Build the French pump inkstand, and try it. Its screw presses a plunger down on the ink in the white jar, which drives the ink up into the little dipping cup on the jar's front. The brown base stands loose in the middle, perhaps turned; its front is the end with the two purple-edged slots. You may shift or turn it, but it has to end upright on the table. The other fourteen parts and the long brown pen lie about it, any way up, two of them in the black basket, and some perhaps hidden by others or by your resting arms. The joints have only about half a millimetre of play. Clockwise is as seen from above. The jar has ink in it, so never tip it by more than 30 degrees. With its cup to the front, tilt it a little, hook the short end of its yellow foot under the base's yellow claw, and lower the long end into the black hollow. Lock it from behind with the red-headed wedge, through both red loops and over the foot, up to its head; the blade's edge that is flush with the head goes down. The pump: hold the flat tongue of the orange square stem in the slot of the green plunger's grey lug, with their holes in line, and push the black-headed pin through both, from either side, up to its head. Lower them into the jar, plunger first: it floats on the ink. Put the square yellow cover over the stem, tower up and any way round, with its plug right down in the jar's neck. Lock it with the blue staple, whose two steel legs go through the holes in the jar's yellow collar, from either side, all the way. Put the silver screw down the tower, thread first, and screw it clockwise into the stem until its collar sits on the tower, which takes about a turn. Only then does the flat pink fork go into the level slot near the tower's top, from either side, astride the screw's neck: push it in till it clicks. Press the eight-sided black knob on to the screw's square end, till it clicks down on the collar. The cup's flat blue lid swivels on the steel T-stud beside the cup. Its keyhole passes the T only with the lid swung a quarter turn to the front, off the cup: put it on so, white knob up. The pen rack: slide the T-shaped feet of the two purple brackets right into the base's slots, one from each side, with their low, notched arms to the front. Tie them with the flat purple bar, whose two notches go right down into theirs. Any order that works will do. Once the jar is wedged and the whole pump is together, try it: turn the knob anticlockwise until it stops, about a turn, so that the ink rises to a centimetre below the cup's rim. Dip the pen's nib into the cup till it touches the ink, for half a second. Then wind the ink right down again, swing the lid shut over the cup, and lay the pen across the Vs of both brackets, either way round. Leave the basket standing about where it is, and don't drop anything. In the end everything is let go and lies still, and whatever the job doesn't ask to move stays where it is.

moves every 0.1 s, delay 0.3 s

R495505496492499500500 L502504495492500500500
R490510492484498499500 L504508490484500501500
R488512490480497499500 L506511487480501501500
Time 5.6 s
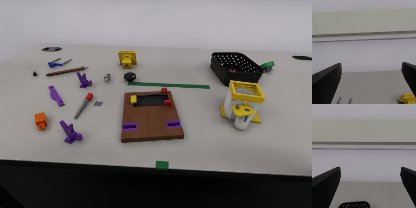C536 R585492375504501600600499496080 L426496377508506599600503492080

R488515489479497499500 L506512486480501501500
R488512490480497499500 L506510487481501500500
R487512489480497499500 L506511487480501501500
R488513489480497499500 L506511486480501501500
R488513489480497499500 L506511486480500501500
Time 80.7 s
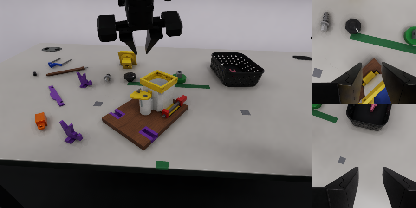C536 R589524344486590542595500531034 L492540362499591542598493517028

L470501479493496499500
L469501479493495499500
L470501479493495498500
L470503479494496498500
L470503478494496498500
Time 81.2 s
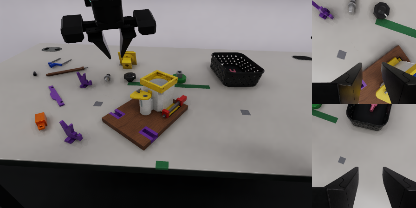C536 R589524344486590542595500531034 L475539351498595530596493527028

L470505479494496499500
L470506479493495499500
L471507479493495498500
L470508479494496498500
L471511480494496499500
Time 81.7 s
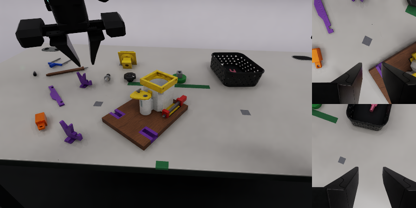C536 R589524344486590542595500531034 L460540341499598520593494536028

L471513480494496499500
L472514481494496499500
L473515480494496498500
L484509488496497499500
L487511491497498499500
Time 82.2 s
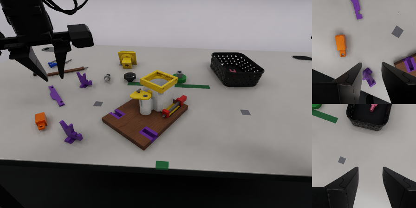C536 R589524344486590542595500531034 L445545331500600509590496544028

L487512492497498499500
L485514490497498499500
L492508494
L496508497499499500500
L498509499
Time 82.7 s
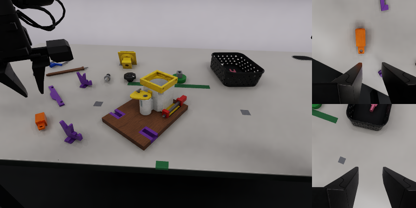C536 R589524344486590542595500531034 L436551325502600502587498549028

L497511498
L498509498
L498507499
L498506499
L499506499
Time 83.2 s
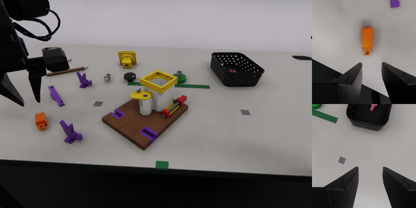C536 R589524344486590542595500531034 L434555324502600500587498550028

L499506499
L499505499
L499503499
hold
hold
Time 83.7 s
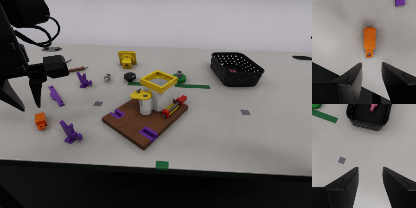C536 R589524344486590542595500531034 L434558323502600500587498550028

hold
L500512500
L500520501
L500520501499500499500
L500516500
L500514500
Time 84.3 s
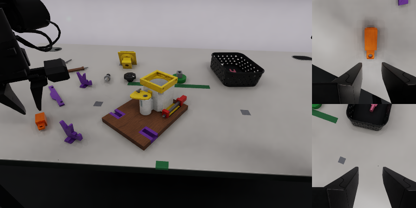C536 R589524344486590542595500531034 L433561323502600500587498550028

L500512500
L500509500
L500507500
L500506500
L500506500
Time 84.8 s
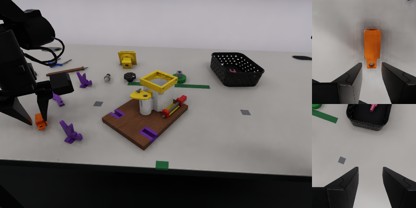C536 R589524344486590542595500531034 L433568323503600499587498550028

L500506499
L500506500
L500505500
L500503500
hold
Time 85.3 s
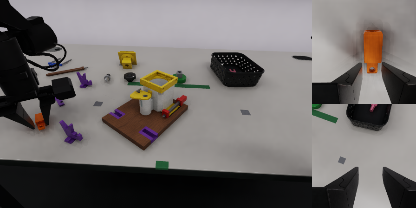C536 R589524344486590542595500531034 L434571323503600499587498550028

L499500500500500500478
L499500500500500500478
L500500500500500500488
L500500500500500500493
L500500500500500500493
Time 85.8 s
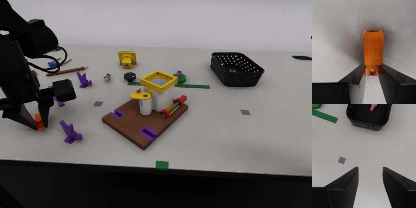C536 R589524344486590542595500531034 L434572323503600499587498550019

L500500500500500500493
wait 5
R490502505502494505500 L500485500
R479502510504488509500 L501471500
R473504511504484511500 L511466505504505498490
R473503511505484512500 L519470508508509495490
R473503511505484512500 L525474512510512493490
R473504511505484512500 L527476513510513492490
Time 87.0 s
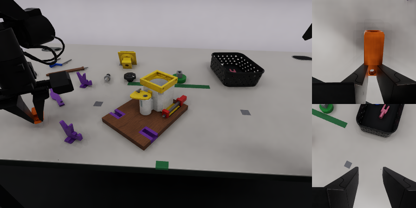C536 R584525347475587543591506540034 L434566323503600499587498549014

R474503511505484511500 L529478514511514492490
R474503510505484511500 L530479514511514492490
R474503511505483512500 L531480515511514491490
R473502512505483512500 L531481515512514491490
R474502511505484512500 L531483515512514491490
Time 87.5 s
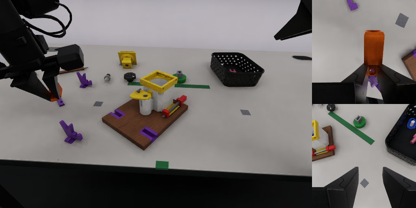C536 R571527353447575539574519564034 L446554329516598514594480528014

R474502510505484512500 L532484515512515492490
R474502511505484512500 L532486514512515492490
R474502511506484511500 L532487514512515491490
R474502511506484511500 L531489514512515491490
R475502510505484512500 L532490515512515492490
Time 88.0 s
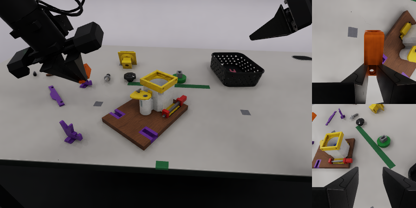C536 R558529359423558527549526584034 L461546335536590526593463499014

R474502511505484512500 L531492514512515492490
R475502511505484512500 L531492514512514491490
R475502511505484511500 L531494514511514491490
R475501511505485511500 L531494514511515492490
R485500506503491507500 L531495513512515492490
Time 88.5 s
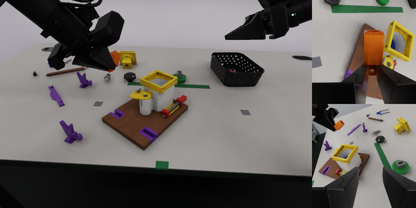C536 R545531365408539508519524595034 L476542342556577530582453468014

R495501502501497503500 L531496514513515492490
L531497514512515492490
L531497514512515492490
L532497514512515491490
L531498513512514491490
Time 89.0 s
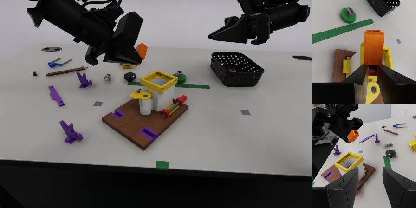C536 R537532368404527494500520598034 L491541348574562527563450440014

L531498513512514491490
L530498513512515492490
L530498513512515492490
L530499513512515492490
L519499507508509495490
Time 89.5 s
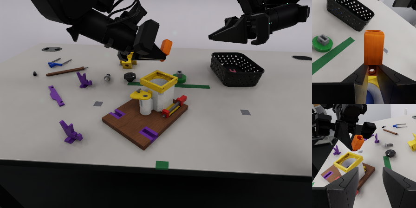C536 R537532368404527494500520598034 L506541354588545517538456419014

L516499506507507495490
L517499508507508495490
L519499508507509495490
L511499505505506497490
L509499504504504497490
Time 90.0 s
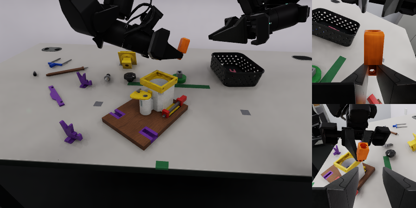C536 R537532368404527494500520598034 L517542359594533505517466407014

L509499505504504497490
L509498504504504497490
L507499503503504498490
L507499502502504499490
L506499503502503499490
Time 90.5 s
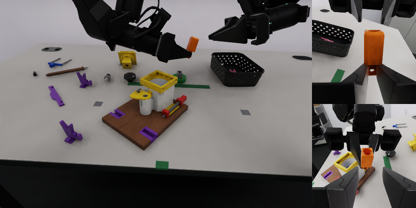C536 R537532368404527494500520598034 L523542362596527498506473404014

L506499503503503498490
L505499503503502498490
L504499502
L502499501
hold
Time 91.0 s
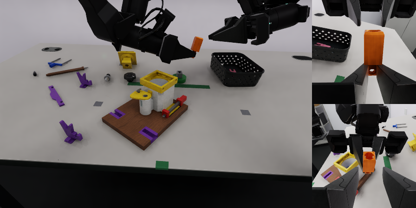C536 R537532368404527494500520598034 L526542363597524494500476403014

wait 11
R492501499501500501500
R486502499502500501500
R485503498
R489502499501500501500
R492503499
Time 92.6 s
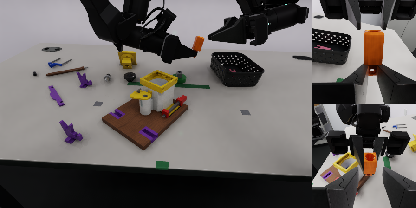C536 R536532368404527495500519598034 L527542364597524493499478403014

R492502499
R493502500
R495501499
R496501499
R495502499
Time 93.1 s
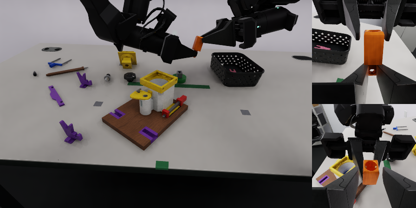C536 R530533368404526495500517598034 L527542363597524493499478403014

R494503499
R497501499
R499500499
R500501500500500500476
R500500500500500500476
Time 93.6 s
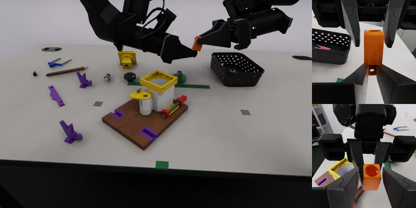C536 R528534368404526495500518598034 L527542364597524493499478403014

R500501500500500500485
R500501500500500500490
R500500500500500500490
R500501500500500500490
hold
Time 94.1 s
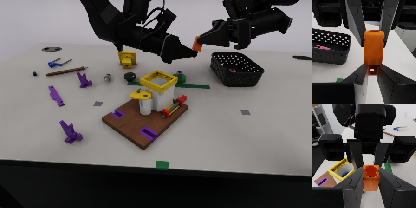C536 R528534368404526495500518598020 L527542363597524493499478403014

hold
hold
hold
L500501500500501500514
L500501499500501500510
L500499500500500500508
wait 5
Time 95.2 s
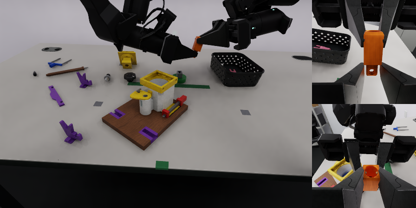C536 R528534368404526495500517598020 L527542363597524493498478403023

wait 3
R504501505501499498490 L487498501
R508504510502499496490 L473496501
R501508518504499494490 L464500503498493502500
R492515522506500493490 L464504504496487503500
R486517524506499492490 L465507504495484504500
R486517524506499492490 L464507505496483504500
R487515525506499492490 L463507505496483504500
R487516524505499492490 L464507505496483504500
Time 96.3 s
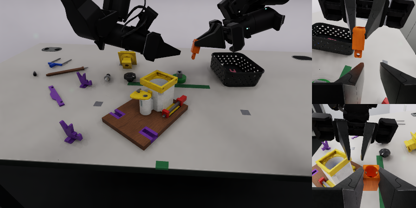C536 R527538375406535496499511599020 L513542365596526503510475404023

R487516524505499492490 L463507505495483504500
R487516522506499493490 L464507504495483504500
R493509513504500496490 L464507504496483504500
R498502505 L463507505496483504500
L463506505496483504500
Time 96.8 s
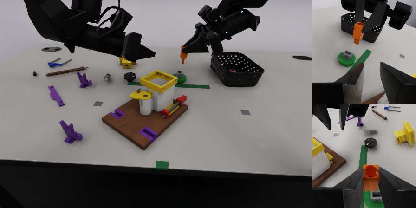C536 R521547387412548497498502600020 L496544367589535528539471413023

L463506504495483504500
L463507504495483504500
L463507504496483504500
L462507504496483504500
L462507504496483504500
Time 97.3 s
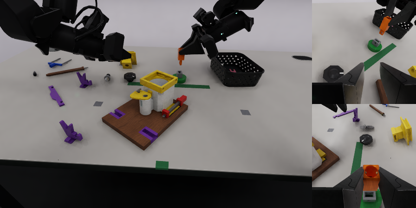C536 R520549389413550498498500600020 L478547369575544550565470430023

L463507504495483504500
L463506504495483504500
L462506504496483504500
L462506504496483504500
L462506504496483504500
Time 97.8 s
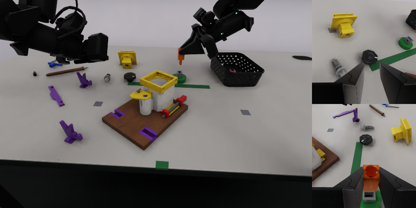C536 R520549389413550498498500600020 L461550372554553565584471454023

L463506503496483504500
L462506503496483504500
L462506504496483504500
L462506504496483504500
L463506503496483504500
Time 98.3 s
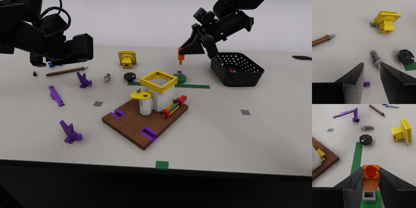C536 R520549389413550498498500600020 L443552374529561574595476481023

L463506503496483504500
L462506503496483504500
L463506503496483504500
L462506503496483504500
L462505503496483504500
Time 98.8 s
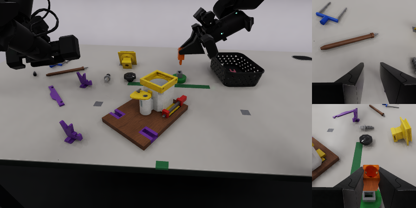C536 R520549389413550498498500600020 L425555377503567574598484511023

L462505503496483503500
L478504501497490502500
L482504502498491502500
L480505503497490502500
L478504503498490503500
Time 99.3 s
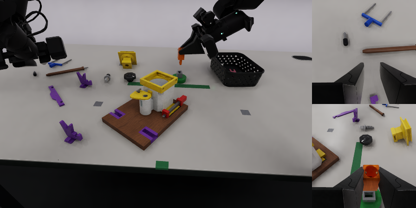C536 R520549389413550498498500600020 L407558379478571567592492539023

L486503501499494502500
L491505503499497501500
L493507505
L493507505
L495506504500499500500
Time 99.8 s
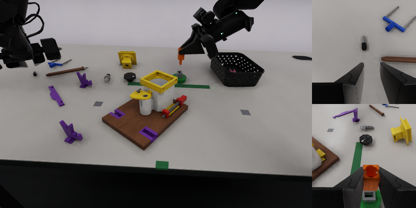C536 R520549389413550498498500600020 L399560381467572561586497551023

L496505503
L496504503
L496503503
L496503503499499500500
L497503503
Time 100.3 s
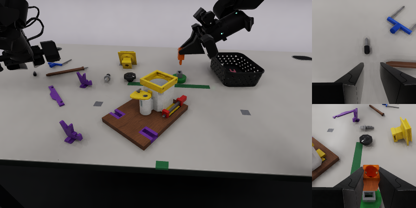C536 R520549389413550498498500600020 L396562383466572561585497552023

L498503501
L499502499
hold
hold
hold
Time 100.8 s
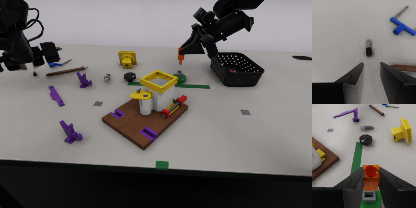C536 R520549389413550498498500600020 L395564384465572560585497553023

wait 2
L496508506
L492515511501500501500
L492514512
L494511509
L495509508
L495508507
L496507506
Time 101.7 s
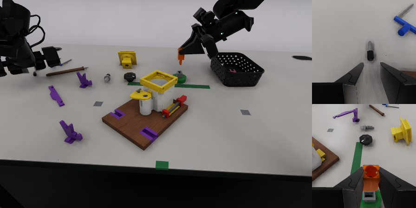C536 R520549389413550498498500600020 L392568388464571560585498553023

L498504505
L498504504
L498503503
L497504503
L498504504
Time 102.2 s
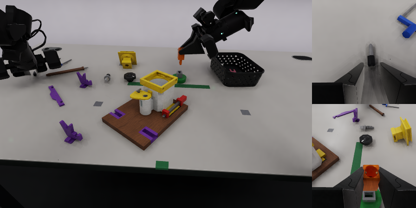C536 R520549389413550498498500600020 L391572390464571560585498553023

L498504504
L499502502
hold
L500500500500501500477
L500500500500501500477
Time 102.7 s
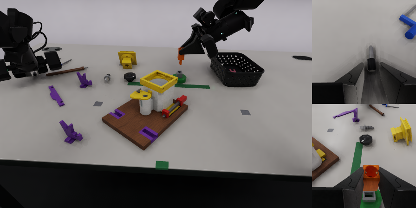C536 R520549389413550498498500600020 L390574392464571560585498553023

L500500500500500500488
L500500500500500500491
L500500500500500500491
L499500500500500500491
hold
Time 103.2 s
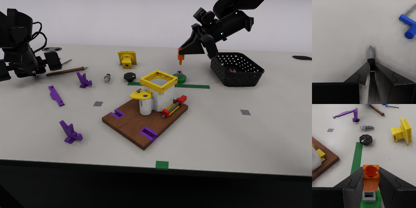C536 R520549389413550498498500600020 L390574392465571560585498552010

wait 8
R499513500500499501490 L502486500
R499525500500499502490 L503471499
R500519500 L515471500500507500491
R501507500 L526481500500514501491
L535489499500518501491
L537492499500518501491
L537494499500518500491
L538494499499519500491
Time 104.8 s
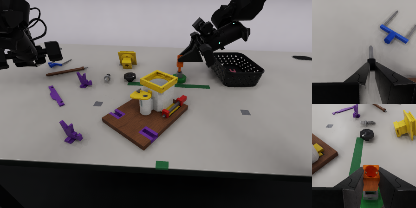C536 R520555389413549497498501600020 L397564392472571564591498542010

L537494499500519501491
L538495499500519501491
L538496499500519500491
L538495500500519500491
L538496499500519501491
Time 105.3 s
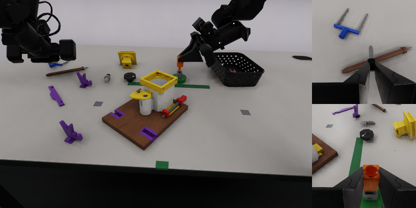C536 R520555389413549498497500600020 L413561391492572569599497514010

L538496499500519501491
L538496499500519500491
L538497499500519500491
L538498499500519501491
L538499499500519501491
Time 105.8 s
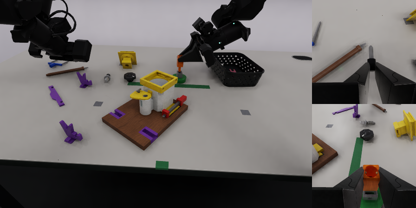C536 R520555389413549498497500600020 L433559390517572568597497478011

L537500499500518500491
L538499499500519500491
L539500498500519501491
L538500499500519501491
L538501499500519500491
